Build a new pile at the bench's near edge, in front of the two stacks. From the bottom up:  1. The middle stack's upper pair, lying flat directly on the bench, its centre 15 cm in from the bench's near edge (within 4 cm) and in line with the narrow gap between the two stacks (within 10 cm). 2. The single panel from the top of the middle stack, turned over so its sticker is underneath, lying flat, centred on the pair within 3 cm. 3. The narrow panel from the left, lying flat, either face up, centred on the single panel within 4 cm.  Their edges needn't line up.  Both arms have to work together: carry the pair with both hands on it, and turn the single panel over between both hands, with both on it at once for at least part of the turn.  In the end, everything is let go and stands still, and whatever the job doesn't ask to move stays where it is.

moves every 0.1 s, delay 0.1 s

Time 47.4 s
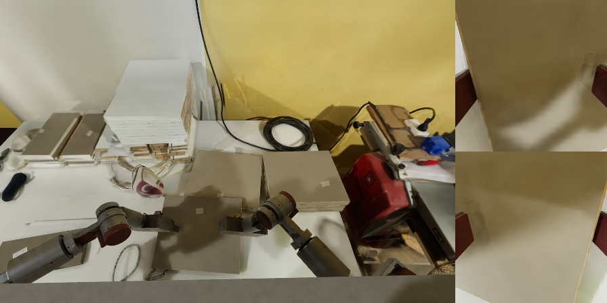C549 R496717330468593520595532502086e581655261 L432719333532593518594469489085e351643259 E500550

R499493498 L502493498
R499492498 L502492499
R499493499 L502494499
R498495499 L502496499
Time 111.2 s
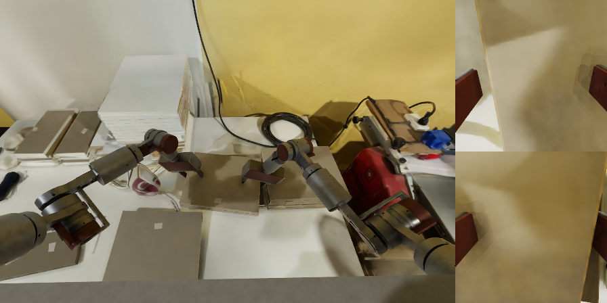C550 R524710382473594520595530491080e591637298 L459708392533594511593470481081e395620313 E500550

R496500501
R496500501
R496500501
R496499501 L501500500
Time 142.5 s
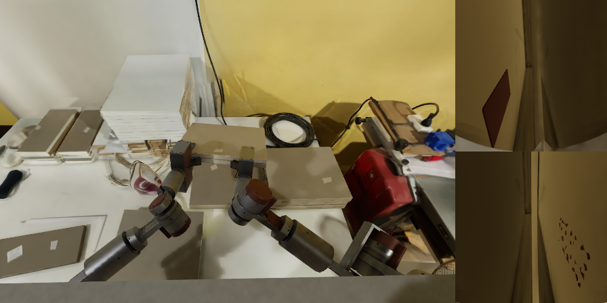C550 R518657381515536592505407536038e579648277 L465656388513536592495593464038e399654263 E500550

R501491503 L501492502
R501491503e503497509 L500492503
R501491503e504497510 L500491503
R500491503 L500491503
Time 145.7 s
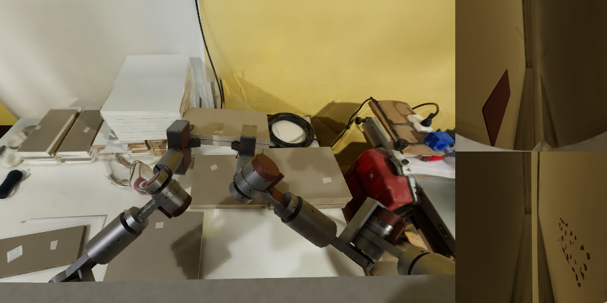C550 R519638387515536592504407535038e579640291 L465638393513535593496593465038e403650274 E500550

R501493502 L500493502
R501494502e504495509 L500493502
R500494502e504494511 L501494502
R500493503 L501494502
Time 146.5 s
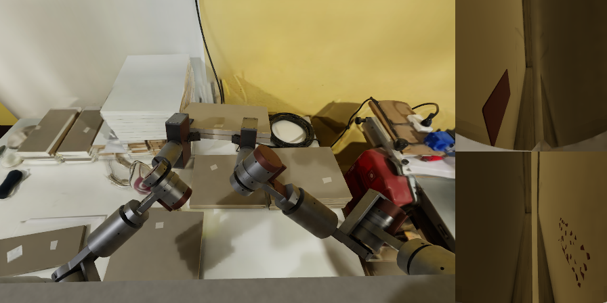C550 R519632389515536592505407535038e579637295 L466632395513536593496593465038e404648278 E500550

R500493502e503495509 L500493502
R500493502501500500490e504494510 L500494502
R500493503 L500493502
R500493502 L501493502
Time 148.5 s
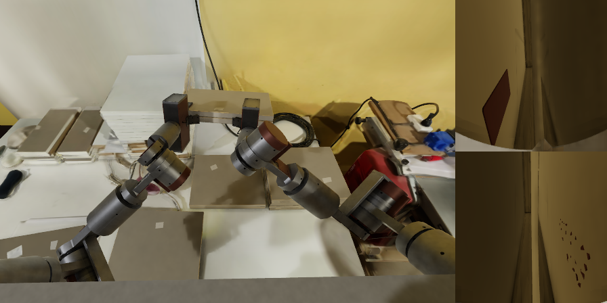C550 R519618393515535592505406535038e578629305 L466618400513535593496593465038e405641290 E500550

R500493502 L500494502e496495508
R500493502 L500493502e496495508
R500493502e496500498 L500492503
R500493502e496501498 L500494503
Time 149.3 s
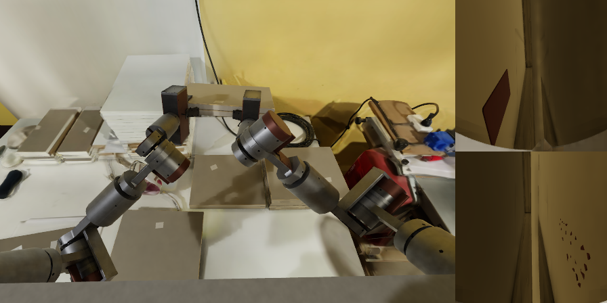C550 R520612395515535592504406535038e576627306 L467612401513535593496594465038e406638295 E500550

R500493502 L500493502e496495507
R499493502 L500493502e496494508
R499493502e495500498 L500493502
R500493502e495501498 L501494502
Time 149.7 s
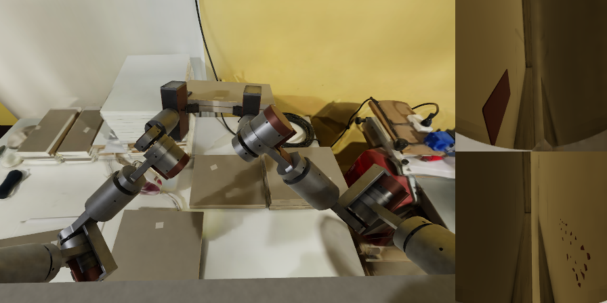C550 R520609396515535592504406535038e575626307 L467609402513535593496594465038e406636298 E500550

R500494502 L500493502
R500494502 L500493502
R500493502 L500494502
R500493502 L500494502
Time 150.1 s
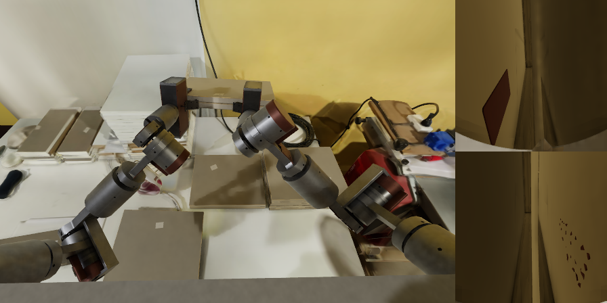C550 R520607397515535592505406535038e574625307 L467607403513535593496594465038e406634300 E500550

R499493502 L500494502
R500493502 L500493502e496494508
R500493502 L500493502e495493508
R500493502e495500498 L500493503
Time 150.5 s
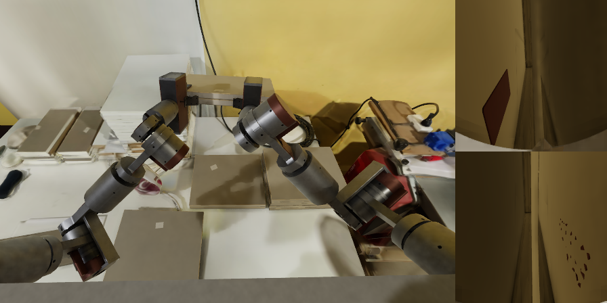C550 R520604398515535592505406535038e573624308 L467604404513535593496594465038e406632302 E500550

R500493502e494501497 L501494502501500500490
R499494502 L500493502
R499494502 L500493502
R500493502 L500493502
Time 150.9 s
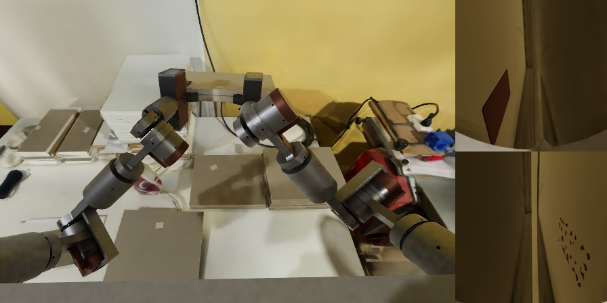C550 R520601399515535592504406535038e571623308 L467601405513535593496594465038e406630304 E500550

R500493502 L500493503
R500493502 L500493503e497492508
R500493502 L500494502e496492508
R499493502 L500493502
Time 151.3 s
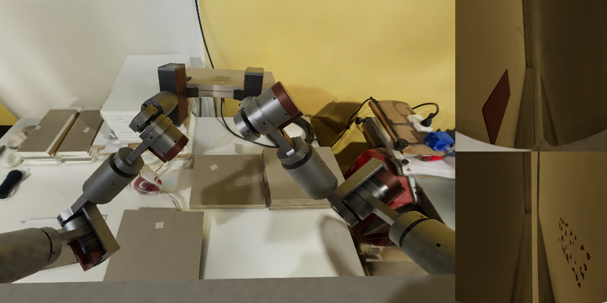C550 R520598399515535592504406535038e570621309 L467598406513535593496594466038e406628306 E500550

R500494502e495500498 L500493502
R500493502e494501497 L501493502
R499493502 L501494502
R499494502 L500494502
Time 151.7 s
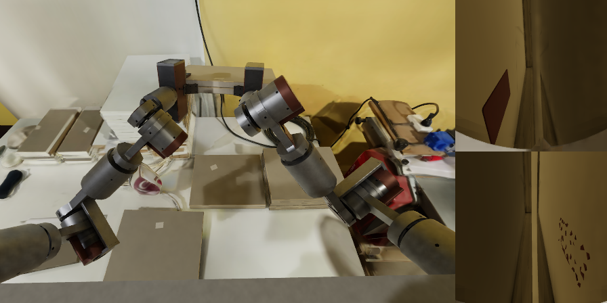C550 R520595400515535592504406535038e569620309 L467595407513535593496594465038e406626308 E500550

R500493502 L500493502
R500493502 L500493502e496492508
R500493502 L500493502e496491508
R499493502 L500493502
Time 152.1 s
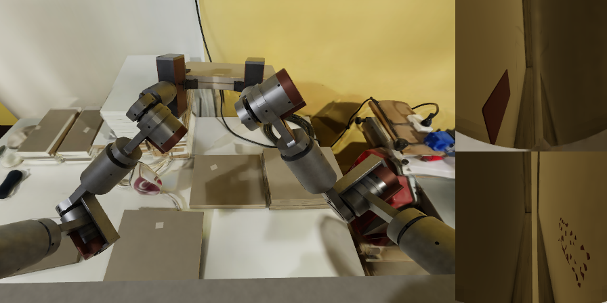C550 R520592401515535592504406535038e568618311 L467592407513535593496594466038e406623311 E500550

R499493502 L500494502
R500493502e495499499 L500493502
R500493502e495500498 L501493503
R499494502 L501493503
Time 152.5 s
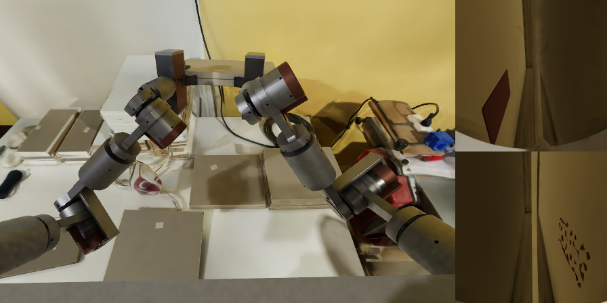C550 R521589402515535592504406535038e567617311 L467589408513535593496594465038e406621313 E500550

R500493502 L500493502
R500493502 L500493502e496492507
R499493502 L500494502e495491507
R499493502 L500493502
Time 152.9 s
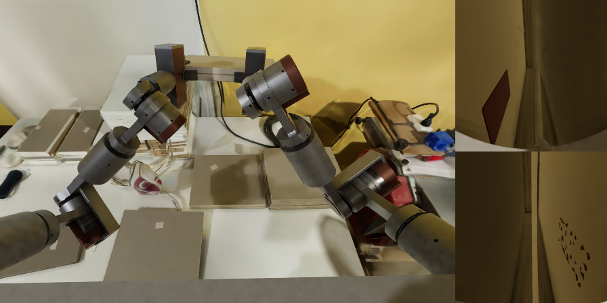C550 R521587403515535592504406535038e566615312 L468586409513535593496594466038e406618315 E500550

R500493502 L500494502
R500493502 L500493502
R499493502e495499498 L500493502
R499493502e495499498 L500493502
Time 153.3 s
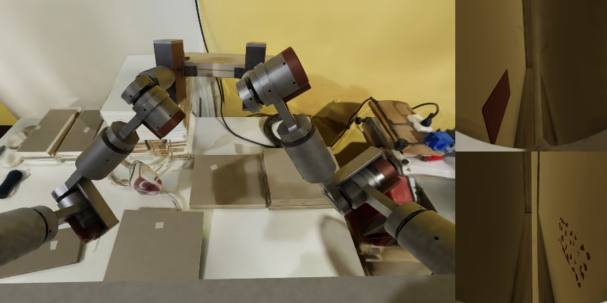C550 R521584404515535592504406535038e565613313 L468584410513535593496594465038e406616316 E500550

R499496501 L500496502
Le497497503
hold
hold
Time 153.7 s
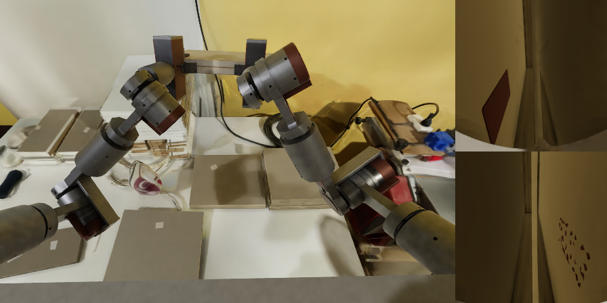C550 R521582404515535592504406535038e563613313 L468582411513535593496594466038e406614318 E500550

R500498501 L500498500
R500495502 L501495501
R500493502 L501494502
R500493502 L500493502
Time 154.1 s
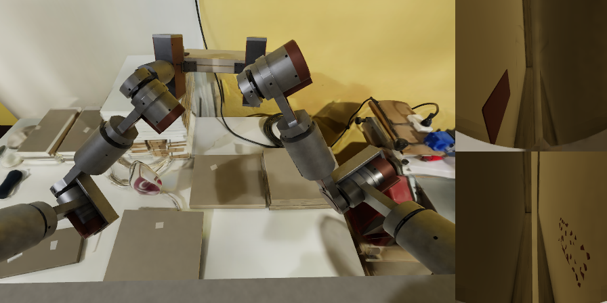C550 R521581405515535592504406535038e563612313 L468581411513535593496594466038e406613318 E500550

R500493502 L500493502
R500493502 L500494502
R500493502 L500494502e495491506
R500493502e495499499 L500493502e494490507
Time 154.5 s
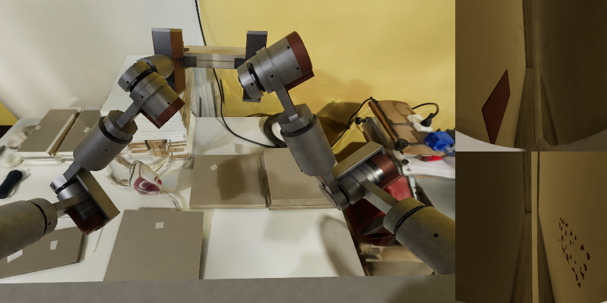C550 R521578406515535592504406535038e563610314 L468578412513535593496594466038e406611320 E500550

R500493502e495499498 L501493503
R500494502 L500493503
R500494502 L500493502
R499493502 L500494502
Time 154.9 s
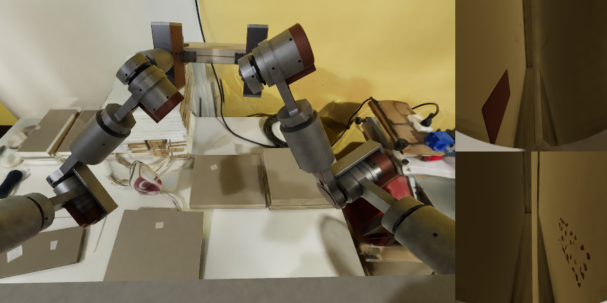C550 R521575407515535592504406535038e561608315 L468575413513535593496594466038e405607322 E500550

R500493502 L500494502
R500493502 L500493502
R500493502 L501493502e496490506
R500493502 L501494502e495490506
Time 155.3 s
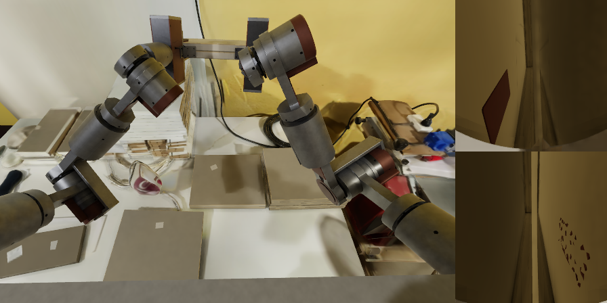C550 R521572407515535592504406535038e560606316 L468572414513535593496594466038e406605323 E500550

R500493502 L500493502
R500493502e496498499 L500493502
R500493502e495499498 L500493502
R500493502 L500493502
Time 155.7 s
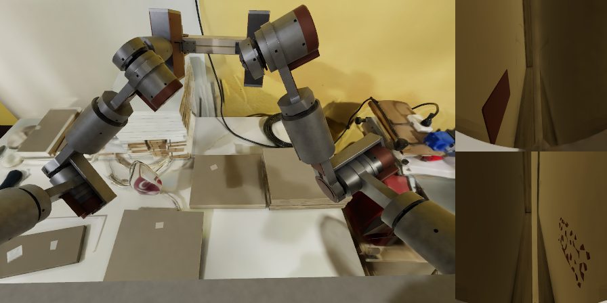C550 R521569408515535592504406535038e559604316 L468569415513535593496594466038e405602325 E500550

R500493502 L500494502
R500493502 L500494502
R500493502 L500493502e495490505
R500493502 L500493502e495489505
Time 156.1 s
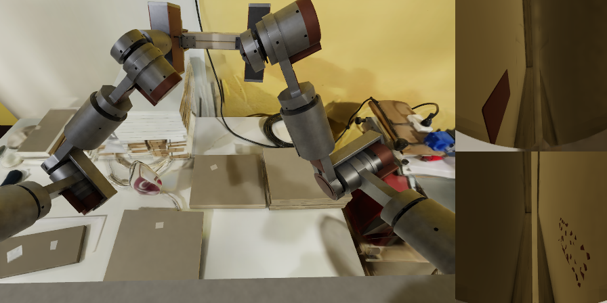C550 R521567409515535592504406535038e558602317 L468567415513535593496594466038e405599326 E500550

R500493502 L500493502
R500494502 L500494502
R500493502 L500494502
R500493502 L501493502
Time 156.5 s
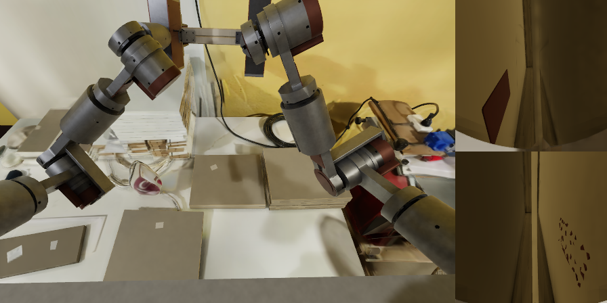C550 R522564410515535592504406535038e557600318 L468564416513535593496594466038e405596327 E500550

R499493502 L500493502
R499493502 L500493502
R500493502 L500493502
R500494502 L500494502
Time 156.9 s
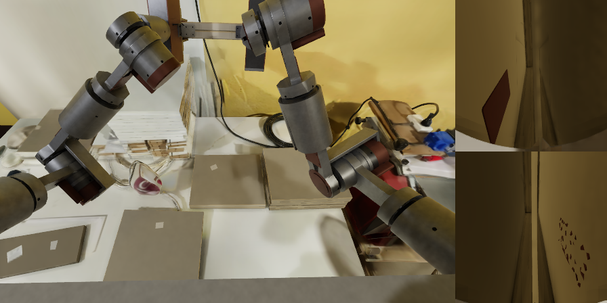C550 R522561411515535592504406535038e554598316 L468561417513535593496594466038e405593328 E500550

R499494502 L500494503
R499493502501500500490 L500493503
R499493502 L500493502
R500493502 L501493502
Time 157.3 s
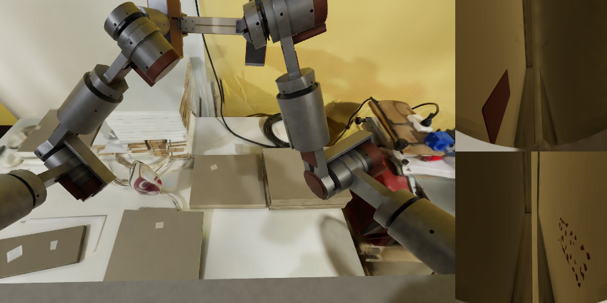C550 R522558412515535592505406535038e551597314 L468558418513535593496594466038e406591329 E500550

R500493502 L501493502
R500493502 L500493502
R500491502 L500493502
R500491502 L500493502
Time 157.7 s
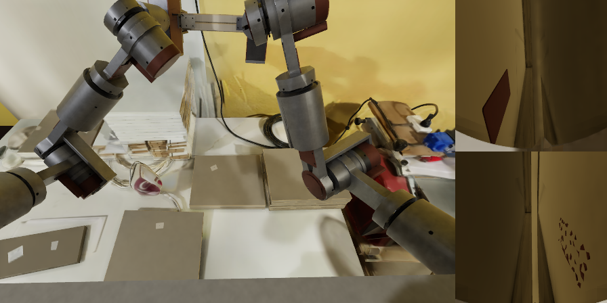C550 R522557413515535593505406534038e550597314 L469557419513535593496594466038e406589330 E500550

R500491502 L500492502
R500492502 L500492502
R499492502 L500492502e495489501
R500491502 L500492502
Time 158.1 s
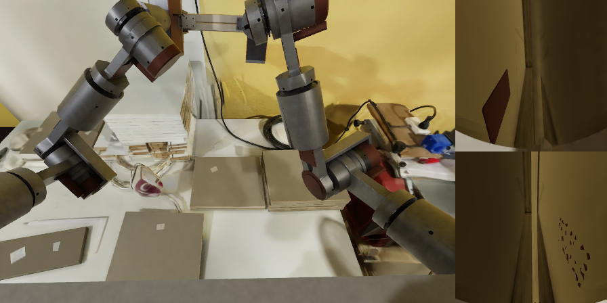C550 R520556413515535593504406534038e548595313 L467556418512535593496594466038e405588328 E500550

R500492502 L500492502
R499492502 L500492502
R499491502 L500492502
R500491502 L500492503
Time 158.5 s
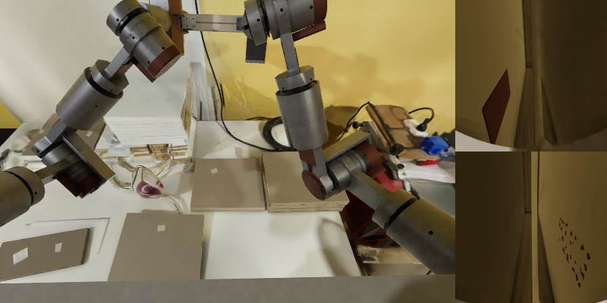C550 R522559416515535593505406534038e549598315 L469559422513535593496594466038e405590331 E500550

R500491503 L500493502
R500491503 L500492502
R500492502 L500492502
R500492502 L500492502
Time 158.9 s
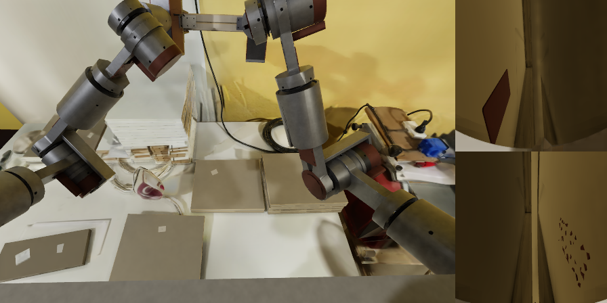C549 R520557415515535593505406534038e547596314 L467557422513535593496594466038e403588330 E500550

R500491502 L500492502
R499492502 L500493502
R500491502 L500492503
R500491502 L500492503
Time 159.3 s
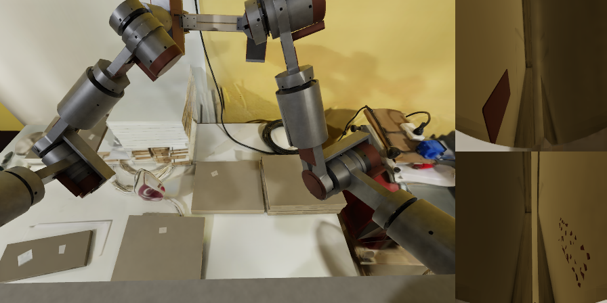C550 R524557416515535593505406534038e551596313 L471557422513535593496594466038e407588330 E500550

R499492502 L500492502
R500491502 L500492502
R500492502 L500493502
R500491502 L500492502
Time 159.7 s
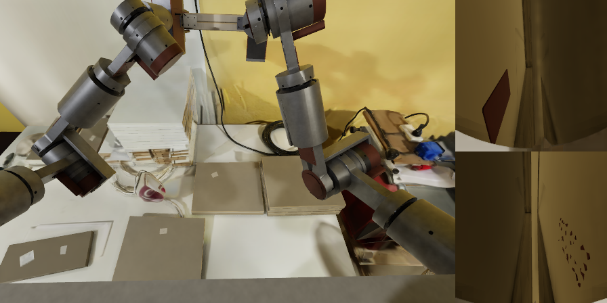C550 R519558415515534593505406534038e546597312 L466558422513535593495594466038e402589329 E500550

R500492502502499500490 L500492502
R500495501 L500495501
R500498500 L499498501
R499498500
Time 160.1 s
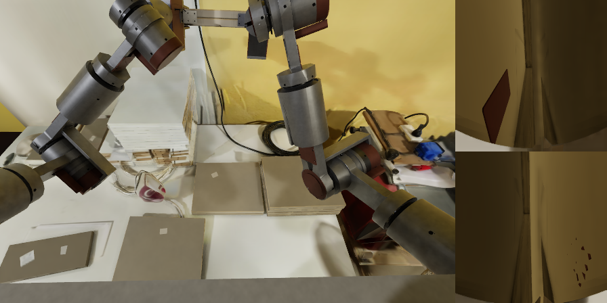C550 R523558415515533593505406532039e549598311 L470557422514534593495594466038e406588329 E500550

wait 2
R500500500 L500501499
R500501499 L500502499
R499504498 L499504498501499499490
R499506498 L499505497
R499509497499500500490e511503505 L500509496
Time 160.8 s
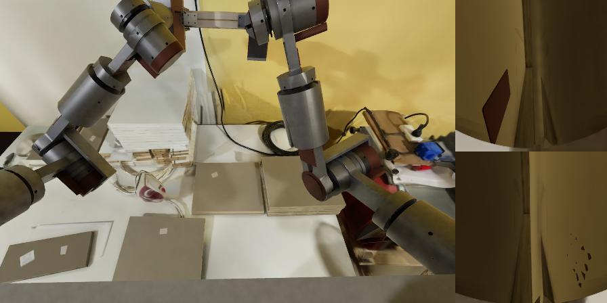C550 R523558414515532593505405532038e550599311 L470558421514534593496594466038e406590329 E500550

R500512495e514504506 L500511495
R502508497 L499508497
R500508497 L499508496
R499510495 L500511495
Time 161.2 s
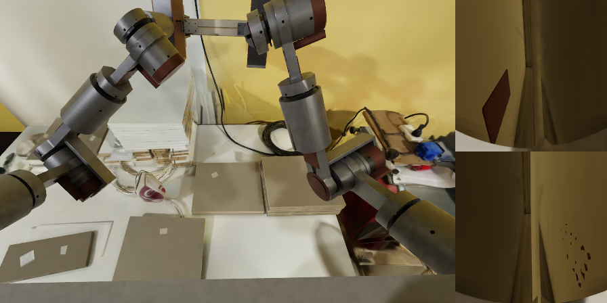C550 R523562413515533593504406533038e553601312 L470562420513534593496594467038e405593328 E500550

R500513495499500501490 L500513494
R500510496e509504503 L500509496
R500510496e511504504 L500509496
R501510496 L500511495
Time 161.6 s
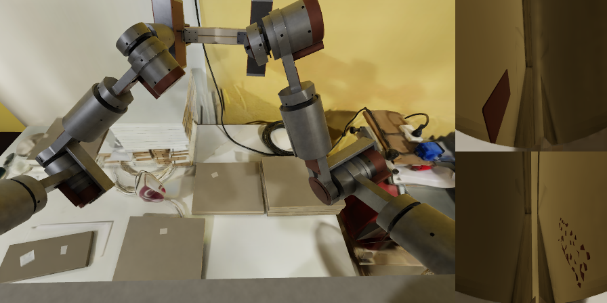C550 R523567411515534593505406533038e555605311 L470567418513534593496594467038e404597326 E500550

R500513495 L500513494
R500513494 L500513494
R501510495 L500510495
R501510496499500500490e508505501 L500509495
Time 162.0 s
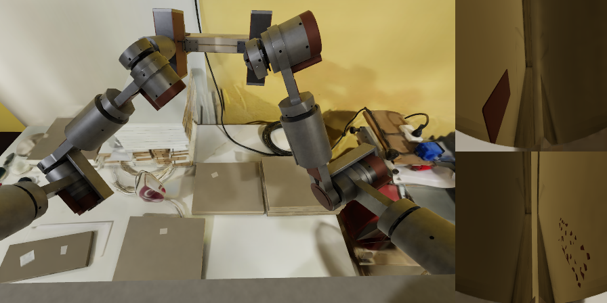C550 R523572409515534593504406533038e557609310 L470572415513534593496594467038e403601324 E500550

R500512495e509506501 L500511494
R500513494 L500513494
R501513494 L500513494
R501513495 L500513494e504515492
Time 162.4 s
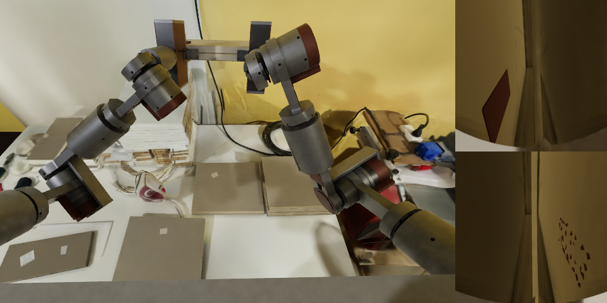C550 R523576406514534593504406534038e559612309 L470577413513534593497594466038e403605322 E500550

R500508497 L500507496e506512493
R500509496 L501508496500499500490
R501511495e510507500 L501510495
R501513494e511507500 L500513494
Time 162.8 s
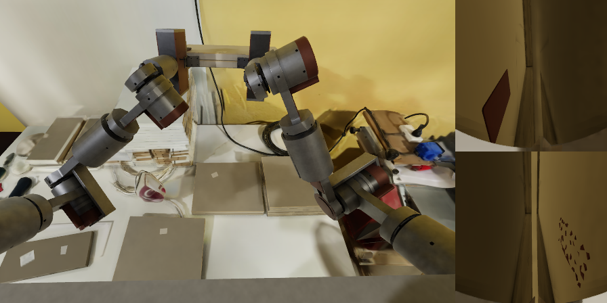C550 R523581405514534593504406534038e560615307 L470581411512534593497594467038e404610320 E500550

R501512494 L500513494
R501513494 L500512494
R501511496 L500510495
R500511496500499501490 L500511495e505514489
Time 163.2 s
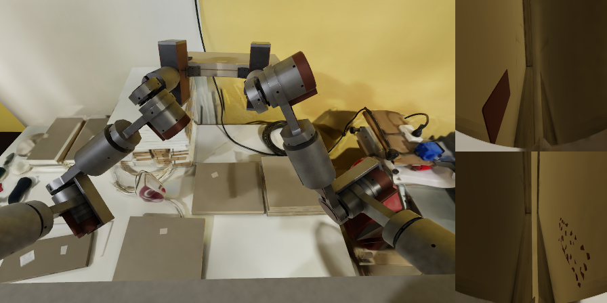C550 R523586402515534593504406534038e563619306 L470586408512534593497594466038e403615317 E500550

R500512494 L500512494e507516488
R501514494e509507498 L501513493
R501513494e510506499 L501513494
R501512494 L501513494
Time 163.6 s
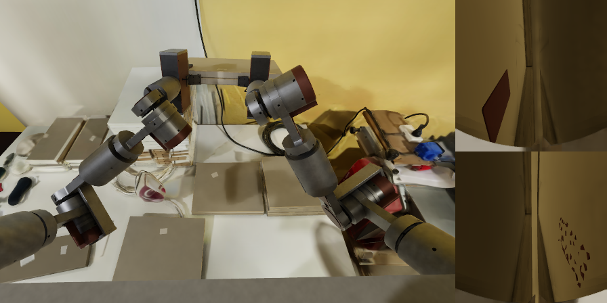C550 R523591400513534593504406534038e566623304 L470591406512534593497594467038e404620313 E500550

R501511495 L500510494
R500511495 L500510494e505513489
R500512495 L500512494e507514487
R501513495e509505498 L501513494
